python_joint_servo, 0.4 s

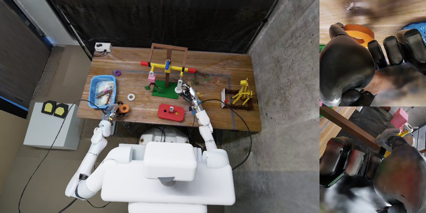R joints -71 -20 -7 -100 9 27 7, 495 -68 220, 21 97 9, -98 21 2, 11, tips -24 -151 235, -24 -169 236, -7 -144 142, 13 -145 137, 32 -150 128. L joints 110 42 -20 -127 23 11 -5, 381 340 52, 25 -44 -87, 87 49 0, 68, tips -41 131 234, -43 214 235, -12 152 144, 5 158 133, 24 163 123. Camera -47 28 1254, 36 2 -93, 6 -100 0
right.servo_j([-1.237, -0.351, -0.125, -1.746, 0.165, 0.465, 0.119])
right.gripper.move(0.011)
right.move_thumb(-0.024, -0.151, 0.235)
right.move_index(-0.024, -0.169, 0.236)
right.move_middle(-0.007, -0.144, 0.142)
right.move_ring(0.013, -0.145, 0.137)
right.move_little(0.032, -0.150, 0.128)
left.servo_j([1.917, 0.738, -0.349, -2.209, 0.398, 0.185, -0.095])
left.gripper.move(0.068)
left.move_thumb(-0.041, 0.131, 0.234)
left.move_index(-0.043, 0.214, 0.235)
left.move_middle(-0.012, 0.152, 0.144)
left.move_ring(0.005, 0.158, 0.133)
left.move_little(0.024, 0.163, 0.123)

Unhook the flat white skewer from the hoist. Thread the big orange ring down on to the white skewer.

right.servo_j([-1.258, -0.329, -0.142, -1.775, 0.118, 0.457, 0.065])
right.gripper.move(0.000)
left.servo_j([1.931, 0.746, -0.376, -2.236, 0.388, 0.180, -0.121])
left.gripper.move(0.025)
